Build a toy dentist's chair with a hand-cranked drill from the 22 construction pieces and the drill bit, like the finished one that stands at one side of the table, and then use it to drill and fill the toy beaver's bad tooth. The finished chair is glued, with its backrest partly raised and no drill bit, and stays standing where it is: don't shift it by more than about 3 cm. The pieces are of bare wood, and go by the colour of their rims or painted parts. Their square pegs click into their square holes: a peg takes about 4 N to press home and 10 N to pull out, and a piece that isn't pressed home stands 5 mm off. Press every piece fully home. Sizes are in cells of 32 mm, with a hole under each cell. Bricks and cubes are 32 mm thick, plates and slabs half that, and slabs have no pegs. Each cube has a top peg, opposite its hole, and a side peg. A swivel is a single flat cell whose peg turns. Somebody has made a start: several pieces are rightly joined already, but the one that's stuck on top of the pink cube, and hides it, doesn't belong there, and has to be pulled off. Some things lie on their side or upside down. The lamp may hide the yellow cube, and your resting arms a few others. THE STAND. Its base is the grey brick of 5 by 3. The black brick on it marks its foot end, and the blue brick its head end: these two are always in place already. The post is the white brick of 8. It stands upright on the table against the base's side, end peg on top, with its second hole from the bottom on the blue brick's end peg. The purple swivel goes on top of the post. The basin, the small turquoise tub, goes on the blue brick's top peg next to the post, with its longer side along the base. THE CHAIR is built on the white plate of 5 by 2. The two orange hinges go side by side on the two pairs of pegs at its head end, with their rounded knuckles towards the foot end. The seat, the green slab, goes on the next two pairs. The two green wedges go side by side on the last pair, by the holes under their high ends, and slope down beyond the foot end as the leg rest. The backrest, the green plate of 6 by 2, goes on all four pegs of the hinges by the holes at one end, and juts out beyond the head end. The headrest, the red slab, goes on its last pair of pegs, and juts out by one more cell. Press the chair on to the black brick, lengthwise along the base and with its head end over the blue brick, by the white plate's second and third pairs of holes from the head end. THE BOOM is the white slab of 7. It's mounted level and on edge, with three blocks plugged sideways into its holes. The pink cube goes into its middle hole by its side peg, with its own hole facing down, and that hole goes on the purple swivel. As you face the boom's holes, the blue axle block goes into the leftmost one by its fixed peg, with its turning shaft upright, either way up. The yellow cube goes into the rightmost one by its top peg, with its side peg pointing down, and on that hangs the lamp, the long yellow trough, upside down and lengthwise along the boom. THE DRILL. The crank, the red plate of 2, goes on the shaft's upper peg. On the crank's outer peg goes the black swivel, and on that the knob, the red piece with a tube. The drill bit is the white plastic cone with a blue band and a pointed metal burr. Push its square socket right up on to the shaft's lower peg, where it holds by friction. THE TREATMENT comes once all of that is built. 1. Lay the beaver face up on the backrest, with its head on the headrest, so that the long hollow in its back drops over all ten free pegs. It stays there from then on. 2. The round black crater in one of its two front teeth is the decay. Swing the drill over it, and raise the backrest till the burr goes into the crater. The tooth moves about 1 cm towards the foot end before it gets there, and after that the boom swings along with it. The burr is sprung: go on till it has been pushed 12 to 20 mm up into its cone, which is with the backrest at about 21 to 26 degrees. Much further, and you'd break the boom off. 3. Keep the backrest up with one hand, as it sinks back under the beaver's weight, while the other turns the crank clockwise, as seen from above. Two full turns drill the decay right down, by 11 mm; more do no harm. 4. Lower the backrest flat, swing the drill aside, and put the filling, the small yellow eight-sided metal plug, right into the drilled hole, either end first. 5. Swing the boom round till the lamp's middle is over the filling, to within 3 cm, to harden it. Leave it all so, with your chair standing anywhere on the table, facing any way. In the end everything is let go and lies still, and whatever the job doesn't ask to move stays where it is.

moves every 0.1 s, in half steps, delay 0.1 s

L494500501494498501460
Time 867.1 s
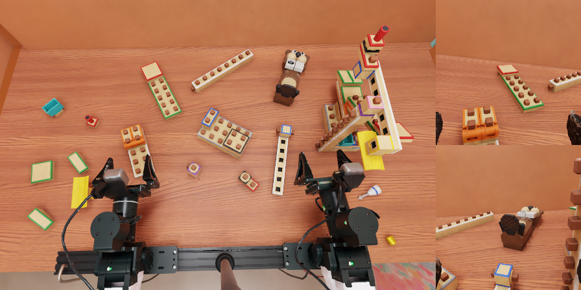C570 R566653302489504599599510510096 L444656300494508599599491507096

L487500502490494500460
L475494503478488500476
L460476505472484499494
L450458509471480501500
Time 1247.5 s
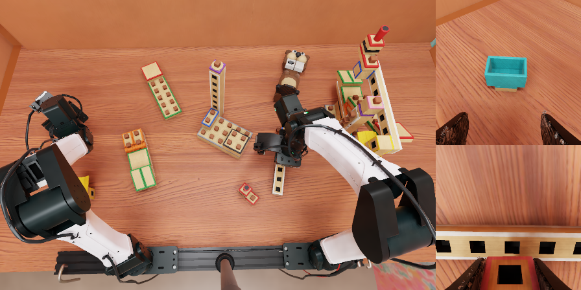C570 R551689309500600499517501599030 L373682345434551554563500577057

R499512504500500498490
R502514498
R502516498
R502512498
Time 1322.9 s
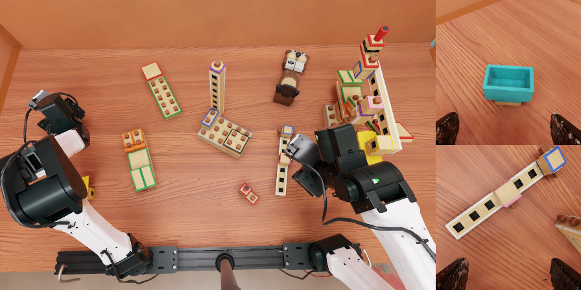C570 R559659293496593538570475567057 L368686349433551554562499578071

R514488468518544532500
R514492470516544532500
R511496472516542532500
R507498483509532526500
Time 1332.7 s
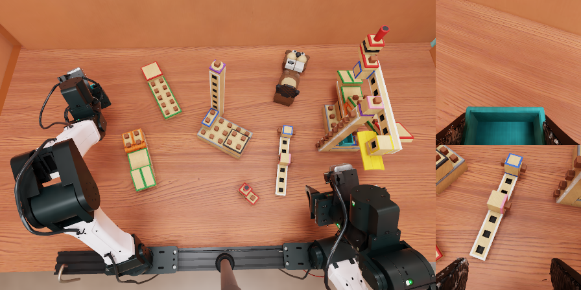C570 R563656281489573567598498518057 L398677364461553575589500546051

L596436496508526501490
L597438492510526502490
L596440489508526501490
L596444486508526501490
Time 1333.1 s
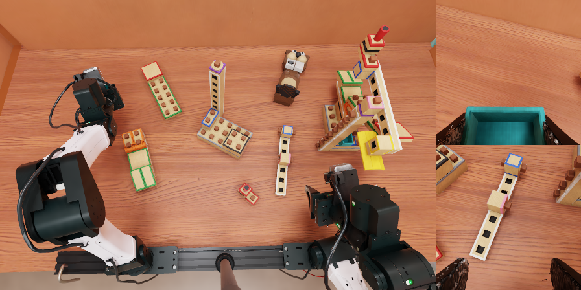C570 R563656281489573567598498518057 L412674362471553580594500535051

L596444486508528501490
L595448483508528501490
L596452487508528501490
L600456488508530501490
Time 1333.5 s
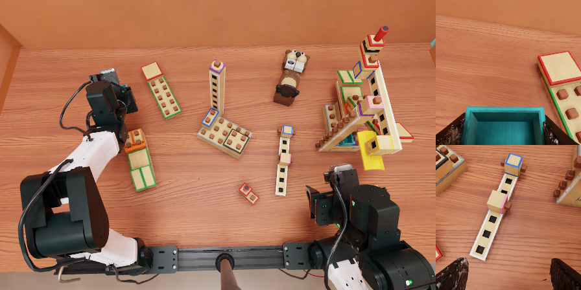C570 R563656281489573567598498518057 L426670359481553583598500522051

L600458490508530500490
L599462492506530499490
L599462492506532499490
L599462492508532500490
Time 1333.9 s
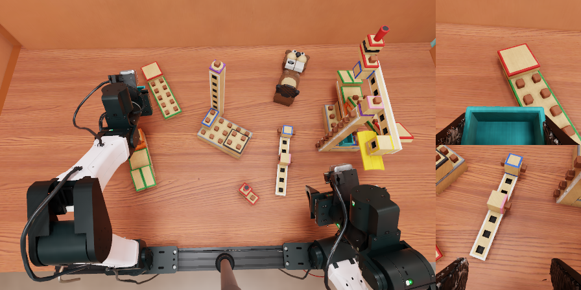C570 R563656281489573567598498518057 L441669358494552585600499508051

L600464490508532500490
L600462486508532500490
L600462486508532500490
L599460482508532500490
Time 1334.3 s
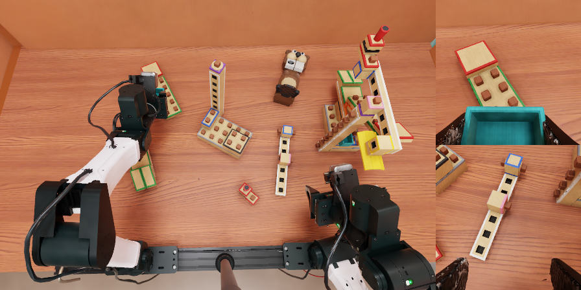C570 R563656281489573567598498518057 L455669357507553585600499492051

L600462478509532498490
L596462475509530498490
L595462471509532498490
L595460469509532498490
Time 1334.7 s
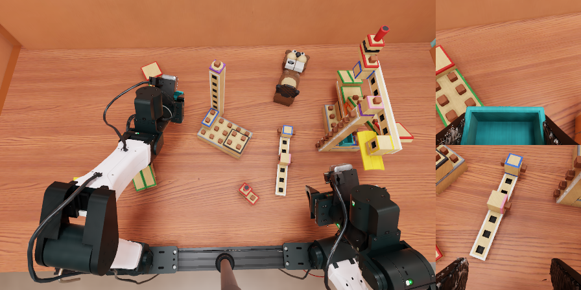C570 R563656281489573567598498518057 L470669354520552583597499477051

L585460471509528498490
L579468470507526497490
L567474468504524499490
L559478468502522498490
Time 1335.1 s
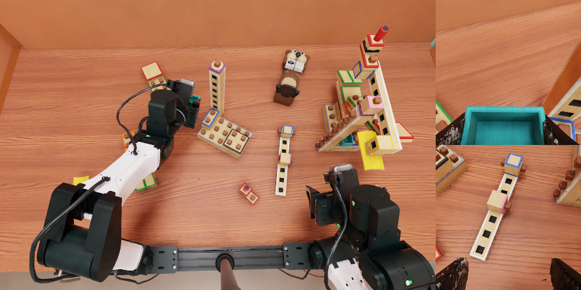C570 R563656281489573567598498518057 L482668350531552579593499464051

L552478471504520499490
L543476476505516497490
L539476479505514497490
L532474484507512497490
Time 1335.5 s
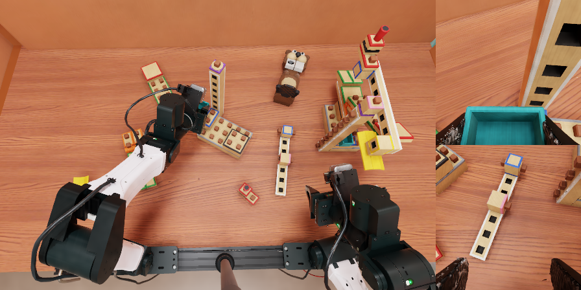C570 R563656281489573567598498518057 L488670347537554576590499457051

L525478486507510497490
L523482488507508497490
L522484490507508497490
L520484492507506497490
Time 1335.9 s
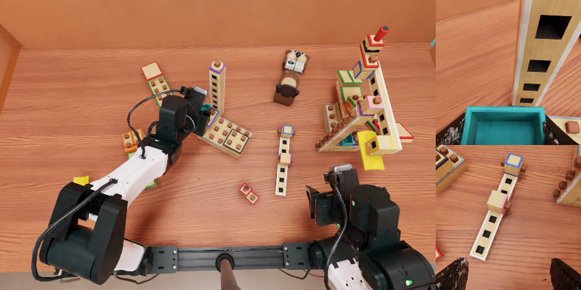C570 R563656281489573567598498518057 L490671345539554575589499455051

L516488493504506499490
L516492493502506498490
L515492495502506498490
L516492493502504498490
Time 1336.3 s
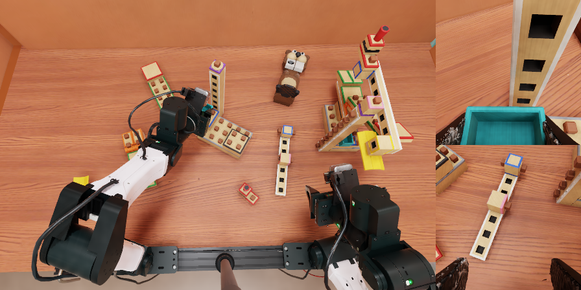C570 R563656281489573567598498518057 L491671345540553575589499454051

L513492494
L513492494
L513490494
L513490494
L513490494
L511490496
L511490496
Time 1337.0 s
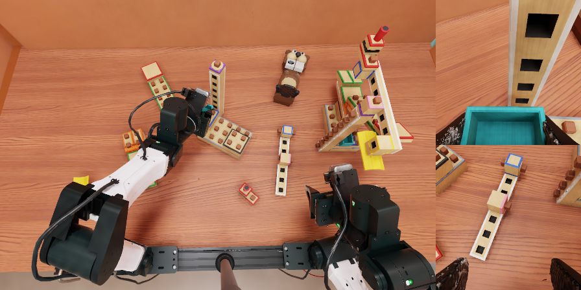C570 R563656281489573567598498518057 L491671345540553575588499453051

L509490496
L509490498
L509490498
L509490498
L509490498
L509490498
L505492497
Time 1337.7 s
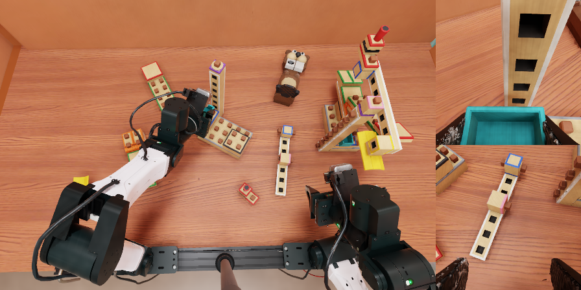C570 R563656281489573567598498518057 L492671345541553575588499453051

L502492498
L502492500
L500492500
L502492500
L502492500
L500492500
L502492500
L502492500
L500492500
L509494508502502498490
L516494513
L521496518
L522494524505502497490
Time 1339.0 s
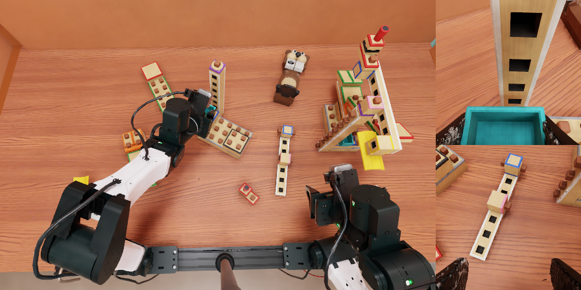C570 R563656281489573567598498518057 L493672344541553574588499452051

L519482530507500497490
L517476530507500495490
L519478530507500495490
L516480525507498497490
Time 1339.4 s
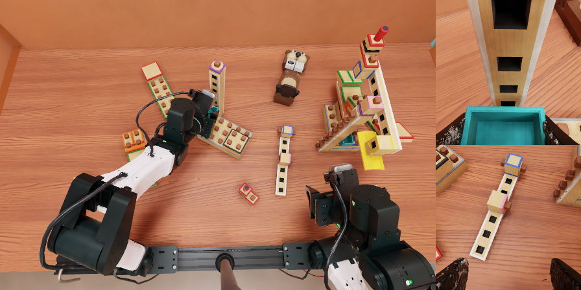C570 R563656281489573567598498518057 L495674345542553573587499451051

L514482521505498497490
L512480521505498497490
L508480522505496497490
L507480520505496497490
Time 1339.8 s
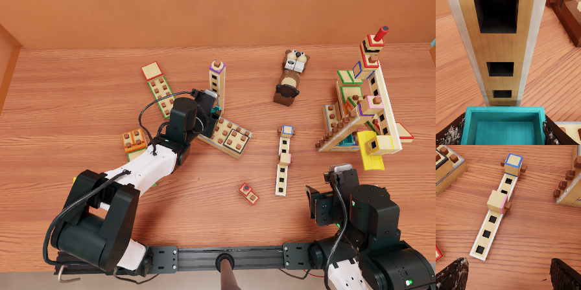C570 R563656281489573567598498518057 L497675346543553573586499450051

L505480519505496497490
L505482519505496497490
L504480521505496497490
L503482519505496497490
L503482519505496497490
L503482519505496497490
L503482519505496497490
L503482519505496497490
L503482517505496497490
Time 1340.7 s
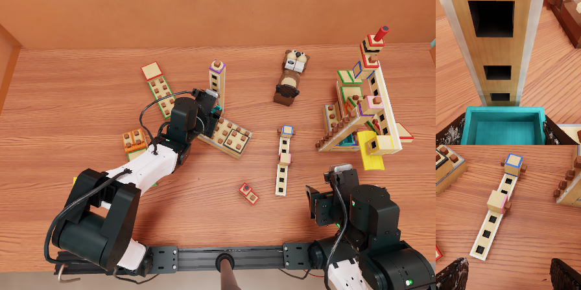C570 R563656281489573567598498518057 L497675346543553573586499450051

L503482517504496499490
L503482517
L503482517
L501484514
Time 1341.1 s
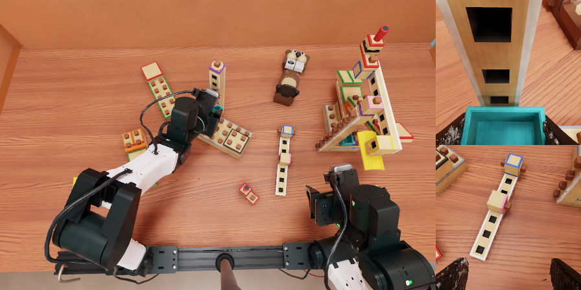C570 R563656281489573567598498518057 L498674346544552573586499450051

L501484514
L501484514
L501484514
L502484513
L500486512
L500490510
L500492508
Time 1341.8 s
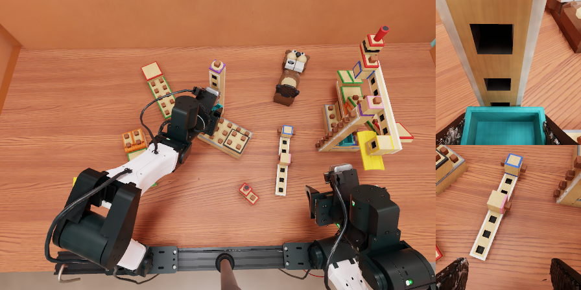C570 R563656281489573567598498518057 L498673347543552574587499450051

L500490508
L500492508
L500492508
L500492508
L500492508
L500492508
L499494506
L499496504
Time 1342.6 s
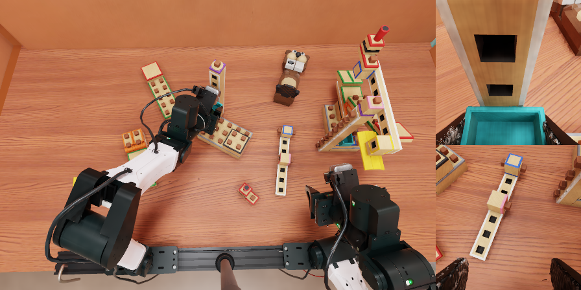C570 R563656281489573567598498518057 L498672348543551575587499450051

hold
hold
hold
hold
L498500502
L496502501502500502490
L496500501
L496502501
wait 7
L496502501
L496502501502498502490
hold
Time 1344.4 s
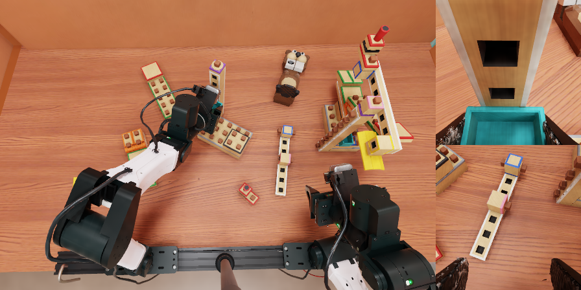C570 R563656281489573567598498518057 L498672348543551575587500451051

L496502499
L494502499
L496502499
L496502499
L494502499
L494502499
L494502499
L496502499
L496502499
L496502499
L496502499
L496502499
L496502499
L496502499
L496502499
L498504498
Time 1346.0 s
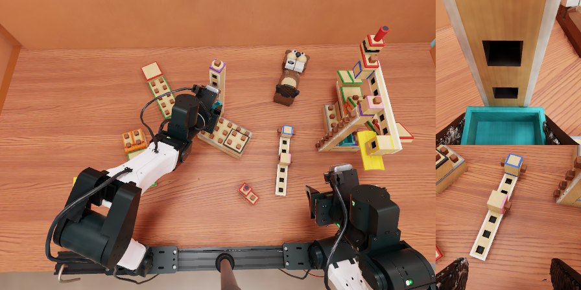C570 R563656281489573567598498518057 L497672349541550576588501452051

L501504496
L501504496
L501504496
L501504496
L501504496
L501504496
L501504496
L501504496
L501504496
L501504496
L501502496
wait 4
L505500497498504498490
L507498495497504495490
L507498495497504495490
L509498496497504495490
L507498497
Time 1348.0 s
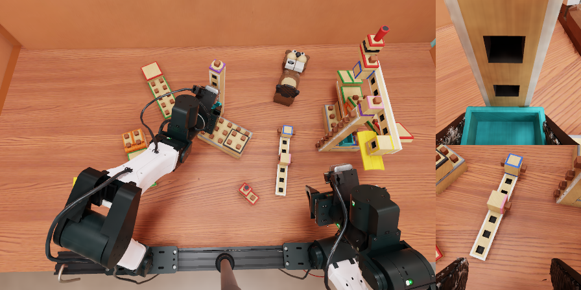C570 R563656281489573567598498518057 L497673349541551576588501452051

L504498499498502498490
L504498499
L504498499
L502498498
L504498499
L504498499
L504498499
L504498499
L504498499
L504498499
L504498499
L504496499
L502496500
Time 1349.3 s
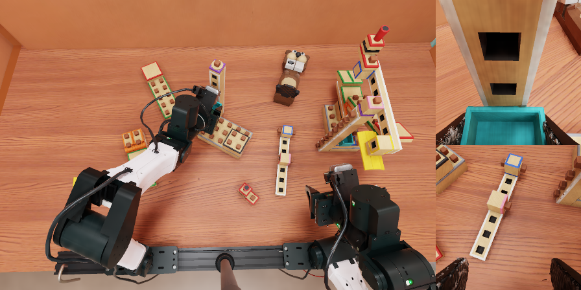C570 R563656281489573567598498518057 L498673348542551575587500451051

L502496500
L502496500
L502496500
L502496502
L502496502
L502496502
L502496502
L502496502
L502496502
L500496502
L500496502
L502496502
L502496500
L499492504502498500490
L497490507506498501490
L497490507506498501490
L497490507
L499494506
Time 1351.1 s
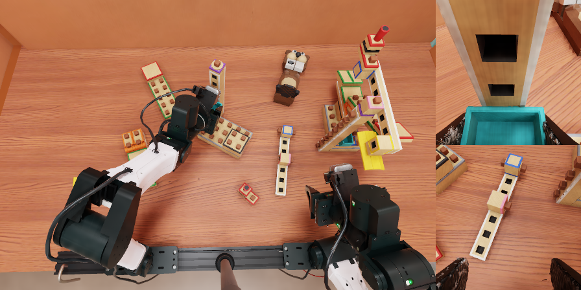C570 R563656281489573567598498518057 L498673348542551575587500451051

L499494504502500500490
L499494504
L499494504
L501494504
L501494504
L501494504
L501494504
L501494504
L501494504
L499494504
L499494504
L501494504
L502494502
L502494502
L499494504
L499494504
L501494504
L502494502
L501494504
L499494504
L499494504
L501494504
L502494502
L501494504
L501494504
L499494504
L499500504
L499506504500502500490
L499508504
L499510504
L497512504498500500490
L498512502
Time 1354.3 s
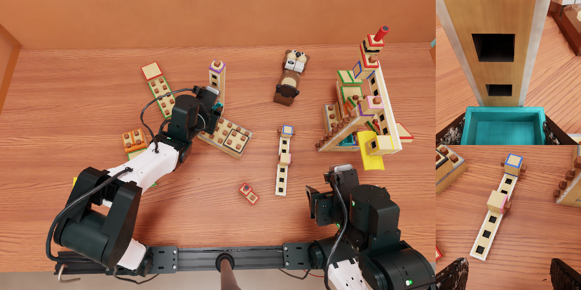C570 R563656281489573567598498518057 L498673348543551575587500450051

L500510502
L499508504502502500490
L497508506504502503490
L493510507503500505490
L491514504499498504490
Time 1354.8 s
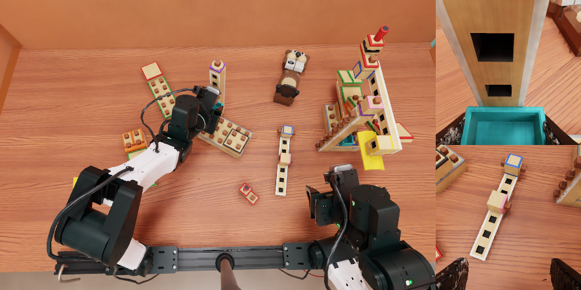C570 R563656281489573567598498518057 L498673348544550575586500450051

L487518502496494501490
L492516500496496501490
L496514501498500500490
L496512501
L496512501
L496512501
L496512501
L495512503
L495512503
L496510501
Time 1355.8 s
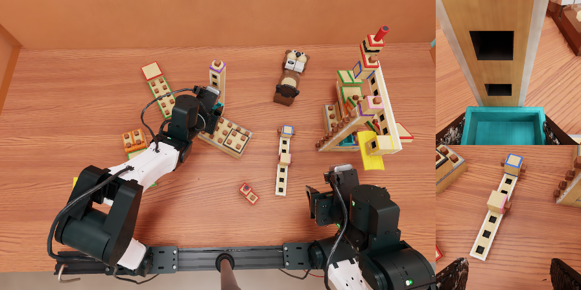C570 R563656281489573567598498518057 L498673348544550574586500449051

L496506501
L496504501
L496506501
L496506501
L496506501
L496506501
L496506501
L496506501
L496506501
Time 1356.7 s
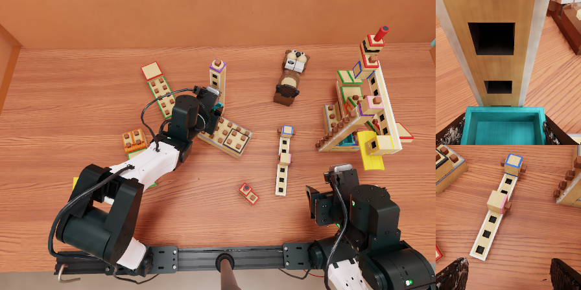C570 R563656281489573567598498518057 L498674349544550574586500449051

L496506499
L498504500
L498504500
L498504500
L498504500
L498504500
L498504500
L498504500
hold
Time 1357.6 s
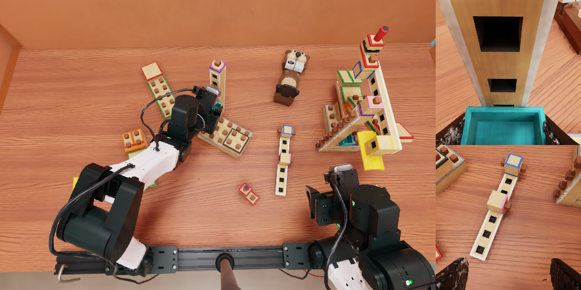C570 R563656281489573567598498518057 L498674349544551574586500449051

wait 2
L497510495498498502490
L496520491495498503490
L494530489491498502490
L493538484489498504490
L493544480487498504490
L492550478487498504490
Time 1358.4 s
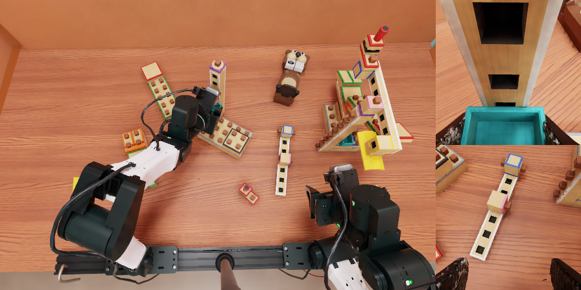C570 R563656281489573567598498518057 L498676349543551574586500450051

L490556476485500505490
L489564471482500507490
L487572469480500507490
L486580465476498508490
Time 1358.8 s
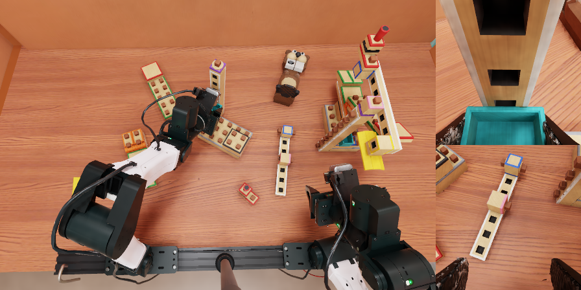C570 R563656281489573567598498518057 L498677349543552574586500450051

L485586461474500507490
L483590458474498509490
L482598456472500509490
L480604454470500511490
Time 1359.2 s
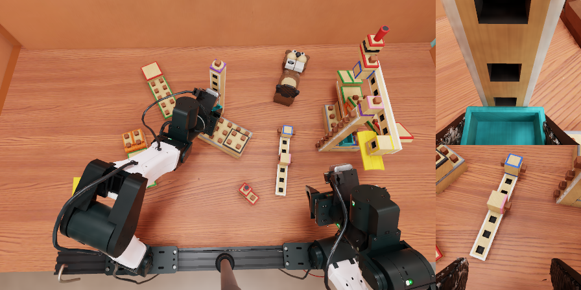C570 R563656281489573567598498518057 L498677349543551574586500450051

L481608452468500510490
L480606454464498507490
L480606456461498503490
L480604456467498502490
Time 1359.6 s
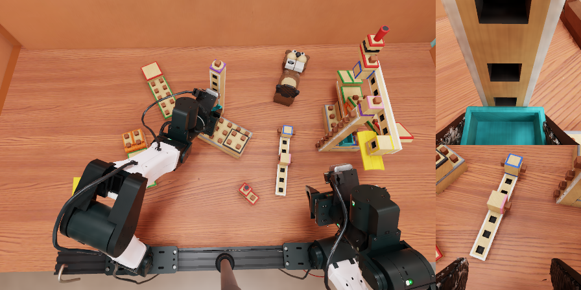C570 R563656281489573567598498518057 L498677349544551574586499449051

L480604454475498503490
L483608452475498512490
L483610450474498520490
L485608452467498522490
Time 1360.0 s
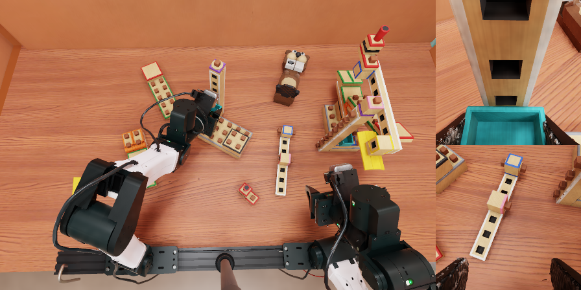C570 R563656281489573567598498518057 L498677349545548575586499449051

L484608454463498526490
L481606458457498521490
L479604457457496512490
L478604453466496510490
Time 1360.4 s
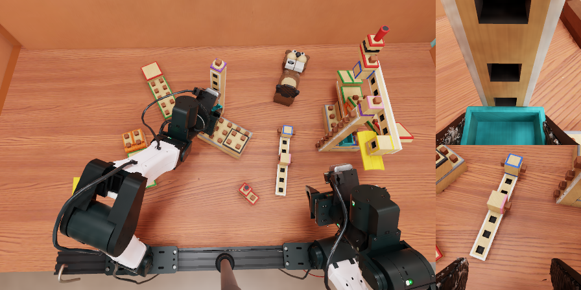C570 R563656281489573567598498518057 L498677349544552573586500449051

L481606450472498507490
L481606450472496509490
L481606452470496509490
L481606452468496510490
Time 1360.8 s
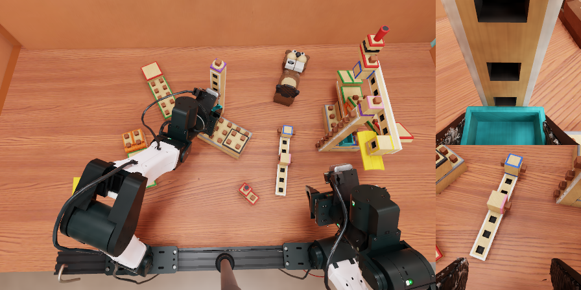C570 R563656281489573567598498518057 L498677349544551574586500449051

L481606452468496510490
L481606452468496510490
L481606452468496510490
L481606452468496510490
L481606452468496510490
L485588461474496507490
L488568467479498504490
L492554476483498503490
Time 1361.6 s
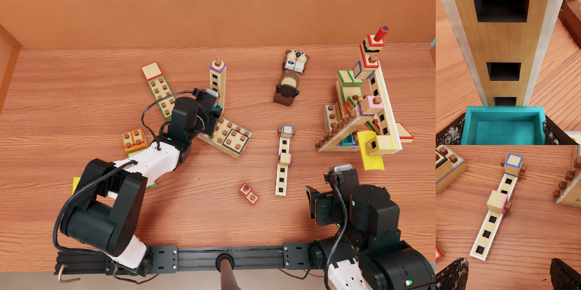C570 R563656281489573567598498518057 L498677349544551574586500449051

L495536483489498502490
L498518491494498499490
L500502498501498496490
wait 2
L500504498498498498528
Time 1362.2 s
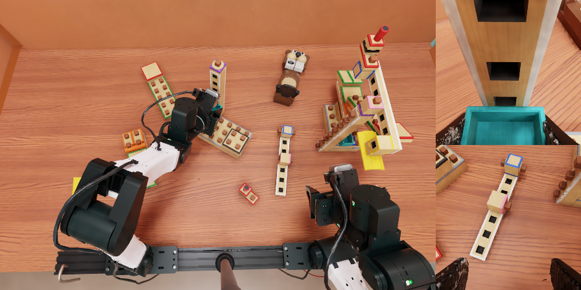C570 R563656281489573567598498518057 L498677349544550574586500449051

L501504496498498498528
L501504496496498497522
L499506496
L499506496
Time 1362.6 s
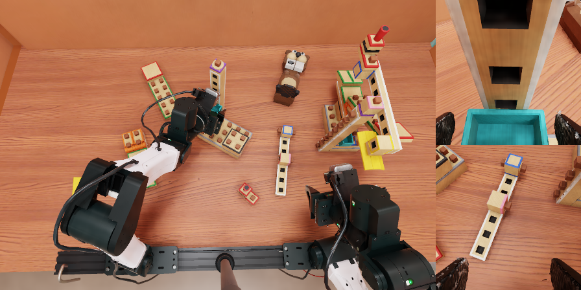C570 R563656281489573567598498518057 L498677349545549575586499449078

L499506496
L499506496
L499506496
L499506496
L501504496
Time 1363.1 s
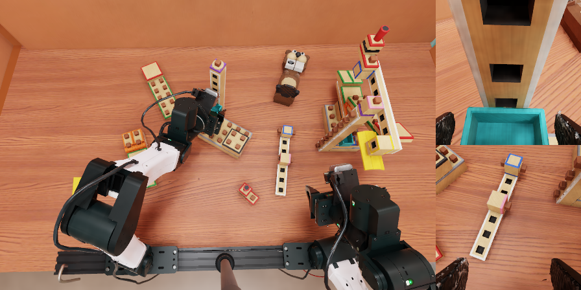C570 R563656281489573567598498518057 L498677349545550575586498449078

L500502498
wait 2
L499498494
L496496489
L486486475
L479472461
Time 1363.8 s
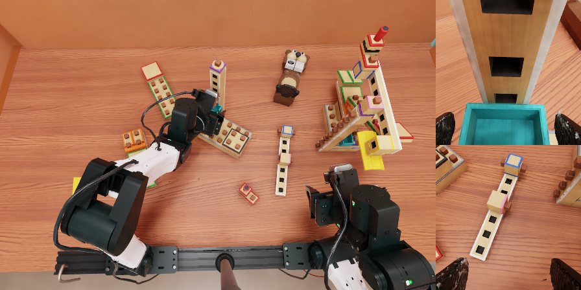C570 R563656281489573567598498518057 L498679348544551574586498450078

L473450446
L471432440509502498500
L479442449509502498500
L473452448506502499485
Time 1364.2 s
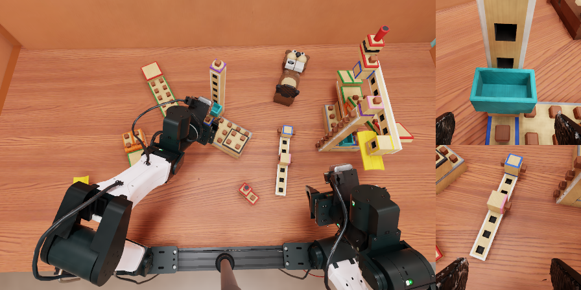C570 R563656281489573567598498518057 L493674340543552574587498451078

L466464441502500502485
L466466445504500503493
L451468466505496505500
L433484479500492510500
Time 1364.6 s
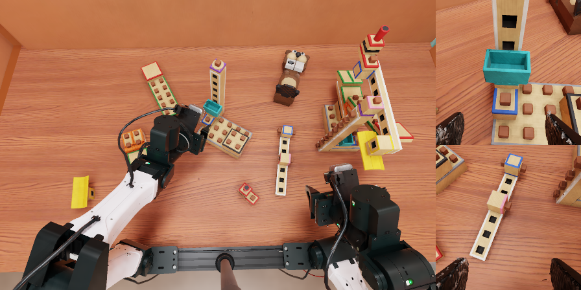C570 R563656281489573567598498518057 L487669331541553574588498453064

L434496484497492514500
L435496490497494514500
L428496495497492516500
L423494498497492516500
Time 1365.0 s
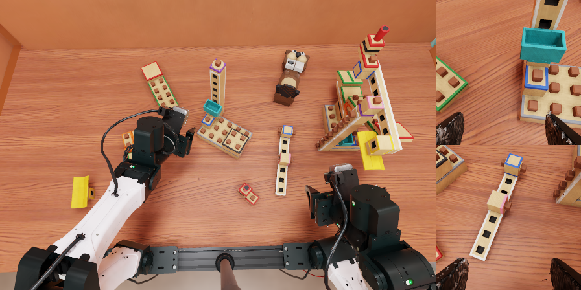C570 R563656281489573567598498518057 L474671329532560573592500460064

L425486498499492516500
L425478498499492514500
L427472500501494514500
L427464500502494513500
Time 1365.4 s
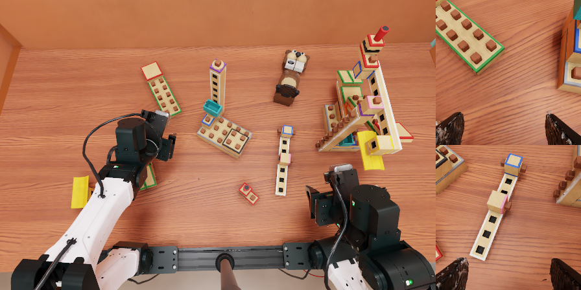C570 R563656281489573567598498518057 L460676325520570568595504469064

L427460499502494513500
L429458497502494513500
L430458491502494513500
L431460487500494512500
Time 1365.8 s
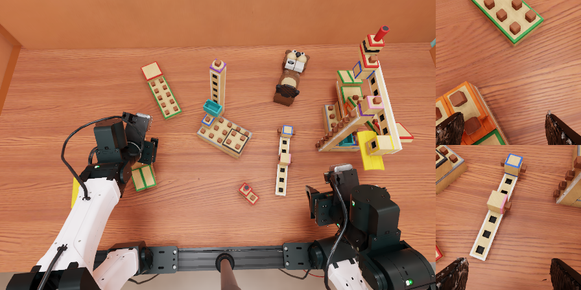C570 R563656281489573567598498518057 L446677321510577563597506477064

L432460485500496512500
L433460479500496512500
L433460475498494510500
L438460474498496510500
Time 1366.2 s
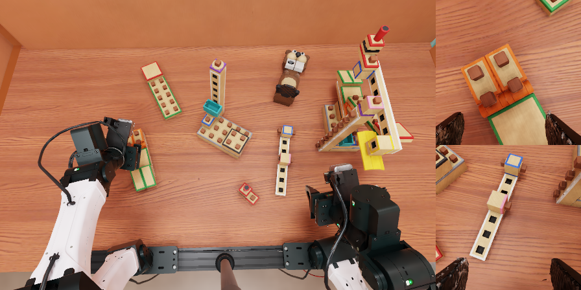C570 R563656281489573567598498518057 L434677314502583555599508485064

L436460474498496510500
L436464470497496507500
L438466470497496507500
L436468470497496506500
